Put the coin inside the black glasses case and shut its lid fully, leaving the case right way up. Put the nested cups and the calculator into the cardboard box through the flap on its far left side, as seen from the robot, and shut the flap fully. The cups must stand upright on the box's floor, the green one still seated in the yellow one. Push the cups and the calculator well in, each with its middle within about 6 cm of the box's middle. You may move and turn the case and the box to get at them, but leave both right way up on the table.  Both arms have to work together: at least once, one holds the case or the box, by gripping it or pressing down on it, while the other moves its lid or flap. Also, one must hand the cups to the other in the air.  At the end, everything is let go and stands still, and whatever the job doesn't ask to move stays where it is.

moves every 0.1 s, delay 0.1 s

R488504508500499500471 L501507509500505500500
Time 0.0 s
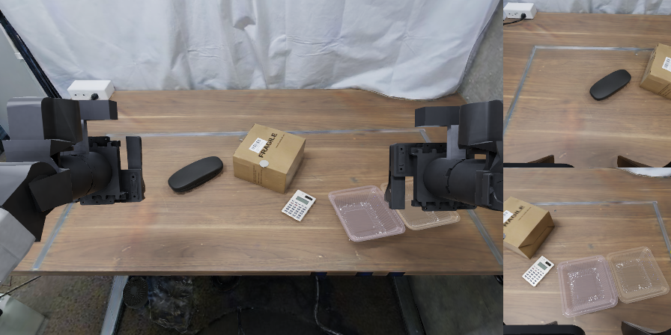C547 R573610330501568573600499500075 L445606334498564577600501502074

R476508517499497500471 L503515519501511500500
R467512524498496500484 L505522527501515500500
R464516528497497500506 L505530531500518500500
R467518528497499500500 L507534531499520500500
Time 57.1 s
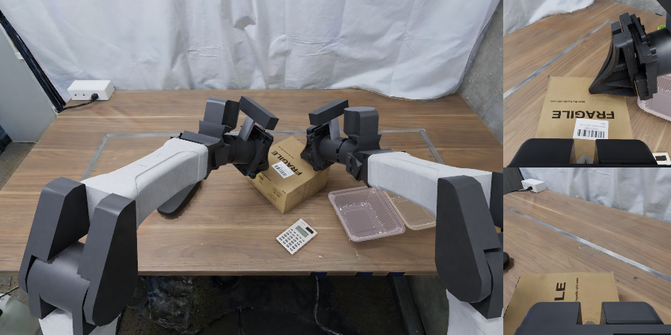C547 R536639387447542574581502558000 L512634372568554550560499420000

R495481500506505501500 L505509507499500503500
R496483499505504501500 L505508506499500503500
R498481499505504501500 L505507505
R500481499505503501500 L505506504
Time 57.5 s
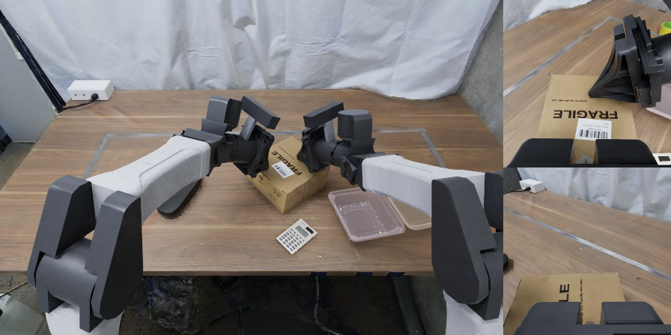C547 R534640387448541575582501557000 L512635373567556549560499420000

R501481499504503501500 L505506503
R501481498504503501500 L505506503
R501481498504502501500 L506506503
R501481498504502501500 L505505503
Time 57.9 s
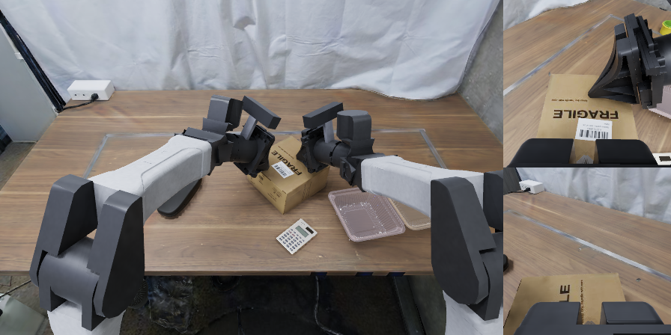C547 R534640387448540576583501556000 L512635374566557549560499420000

R500481499504502501500 L503503502
R499485501503501501500
R499492501 L499498501
L499498501
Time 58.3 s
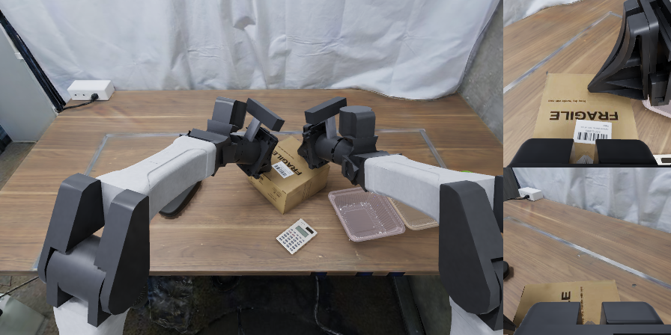C547 R534635387449537578584499555000 L514637374566558549560500420000

R500504500 L499498501
R500504500
R501504500
R500504500
R501504500
R501503500
R501503500
R501503500
R501503500
R501503500
R500502500
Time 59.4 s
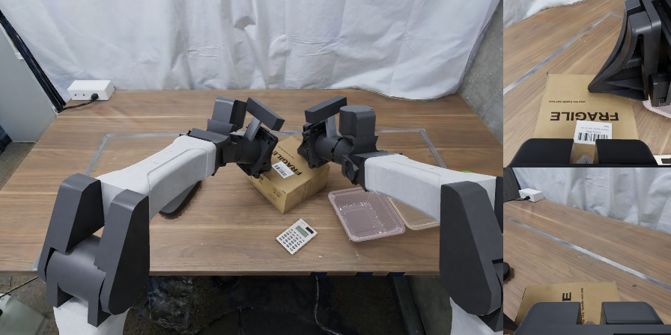C547 R534634387449537578584499555000 L514636374566557549560500420000

hold
hold
R501505500500500500526 L500504500
R502509499500500500526 L500508500
R502513498500500500519 L500512500
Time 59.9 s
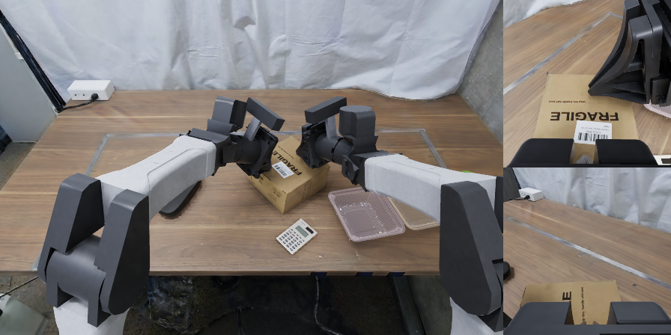C547 R534635387449538578584499555018 L514636374566557549560500420000

R502517497 L500516500500499500500
R502521496 L500521499
R503522496 L500524498
R503522497 L499520500
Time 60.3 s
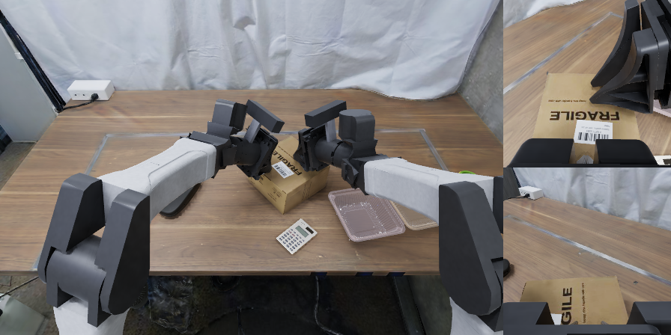C547 R534637386449538578584500555026 L514638374566557549560500420000

R503521497 L499516501
R503516498 L494513499
R503512499 L489513496
R503513499 L487513492
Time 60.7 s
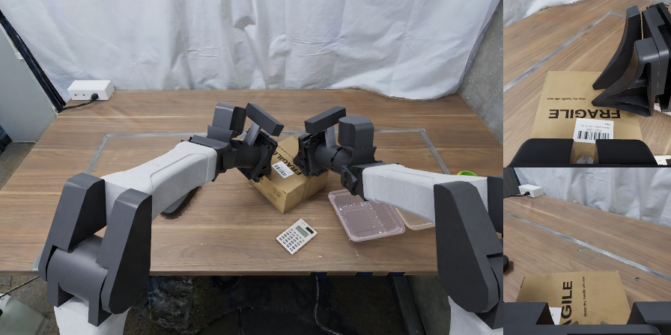C547 R534640386449537578584499555026 L514639374566556550559501420000

R502513498 L486513488
R502513498 L484513487497499502500
R503513498 L483514486495498502500
R503512498 L483514485495498502500
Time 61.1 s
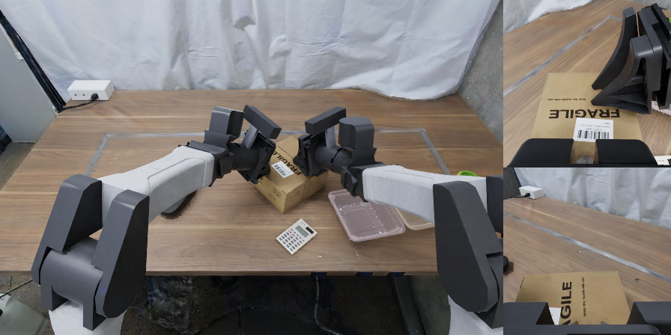C547 R534640386449536578583499555026 L513639374567553551559503419000

R503512498 L483514485494498503500
R503512497 L482514484494498503500
R503512497497501499500 L481514484494498503500
R503512497497501498500 L479514481494498503500
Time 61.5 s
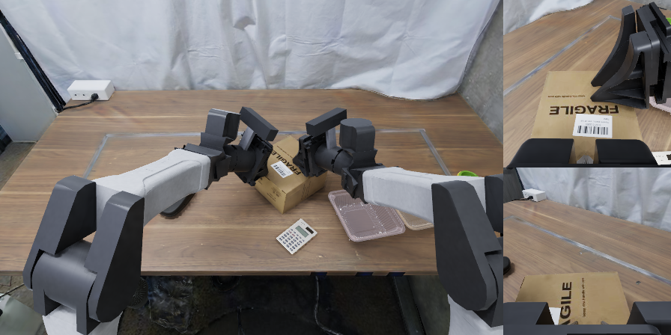C547 R534640386447534578583499556026 L511639373567553551559503420000

R503511497496501498500 L478513481494499503500
R503511497496501498500 L478513481495499502500
R503511497496501498500 L479512481495499502500
R503511497496501498500 L481502482496499502500
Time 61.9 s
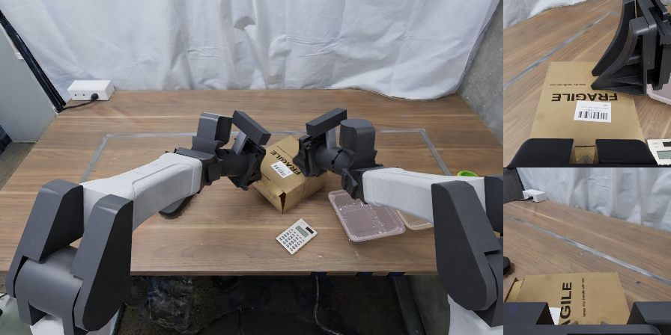C547 R534640386447534578583499556026 L507640370566555551560502420000

R503511497496501498500 L485491485497500502500
R503511497496501498500 L492478489
R503511497496501498500 L498466492
R503511497496501498500 L509469503
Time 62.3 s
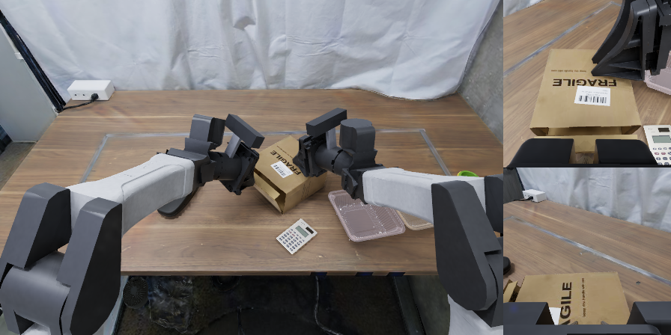C547 R534640386447534578583499556026 L503640366565558549560500420000

R503511497496501498500 L519477511
R503511497496501498500 L520493512
R503511497496501498500 L523513510
R503511497496501498500 L514532503494499501500
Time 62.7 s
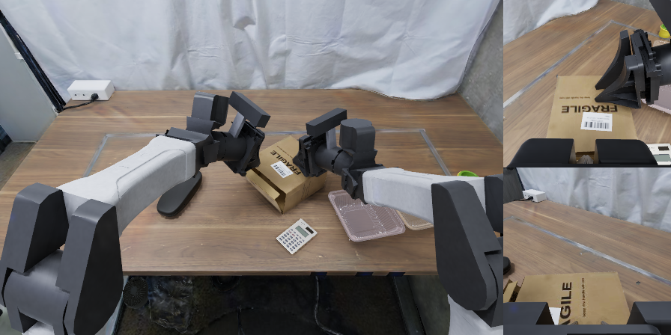C547 R534640386447534578583499556026 L508630372566554552560504420000

R503511497496501498500 L505537500494498501500
R503511497496501498500 L496532498496498500500
R503511497496501498500 L492528497
R503511497496501498500 L488526493
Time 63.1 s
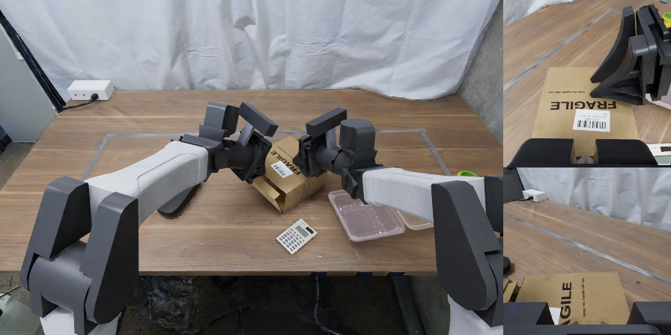C547 R534640386447534578583499556026 L510639371565558549559501419000

R503511497496501498500 L485522490
R503511497496501498500 L481518488
R503511497496501498500 L480510488502499498500
R503511497496501498500 L483503490505500498500
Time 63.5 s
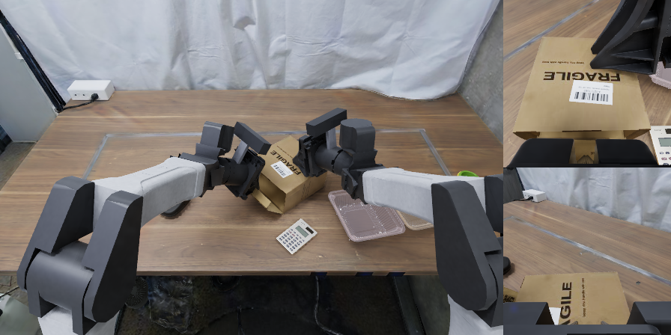C547 R534640386447534578583499556026 L505649367563562547561498421000

R503511497496501498500 L487498492507501497500
R501503498496501498500 L490500495507501497500
R500495499496501498500 L491504495506501497500
R500495499496501498500 L494501498505501497500
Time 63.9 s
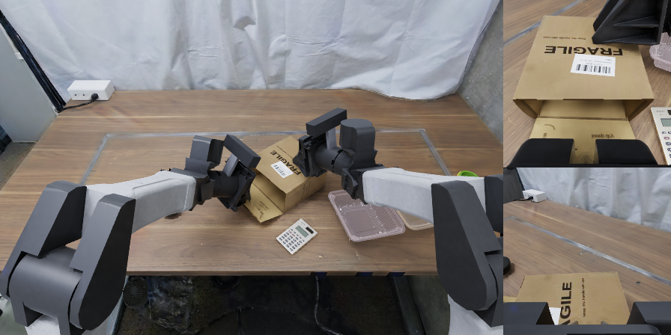C547 R534640386447534578583499556026 L500655363563561548561498421000

R499489500497501499500 L496500498505501497500
R498484501 L497498500505501497500
R497480501 L498500499505501498500
R496480501 L498499499504501498500
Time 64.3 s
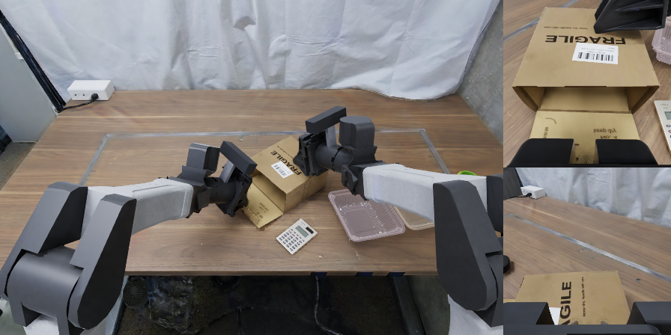C547 R534640386448537577583500556026 L499657363564560548561499421000

R496477502 L498498499503501498500
R495473503 L498496499503501498500
R495471503 L498496499
R494468504504500500500 L498497498
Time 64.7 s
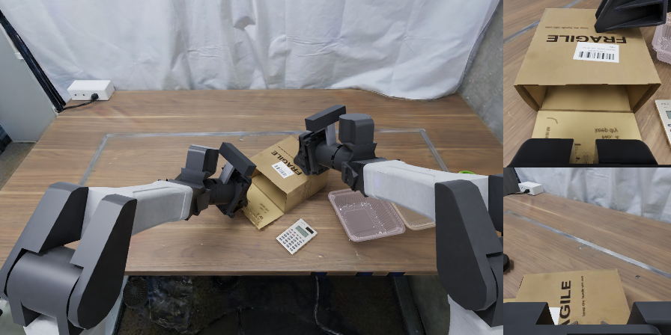C547 R534640386449540576583501555026 L499657363564559549561500421000

R493465505504500501500 L498497498
R493464505505499501500 L499497498
R494464506506499501500 L500495500
R493464506507499502500 L501493501
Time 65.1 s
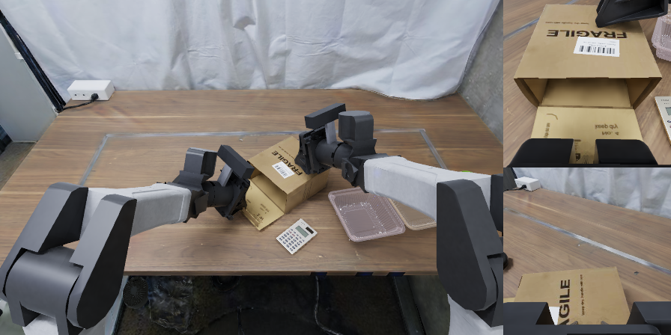C547 R535640385450543575584502554026 L498658362565559549561499421000

R492464506508499502500 L501493501
R492464506508499502500 L500496501
R493464506508499502500
R493465506509499502500 L499503499
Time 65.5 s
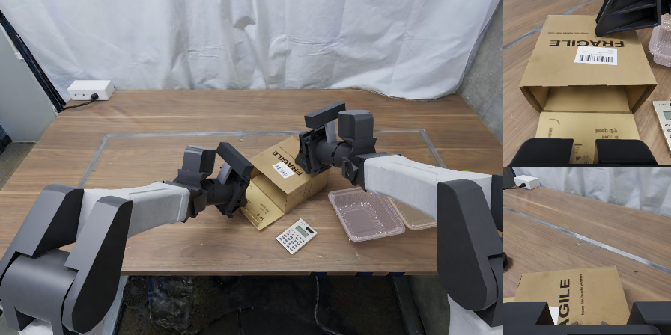C547 R535640385451544575584502554026 L499656363566556550560501420000

R493467506509498503500 L499504499
R494471504508498502500 L499504499
R495475504507499502500 L499504499
R496483504505499502500 L499504499
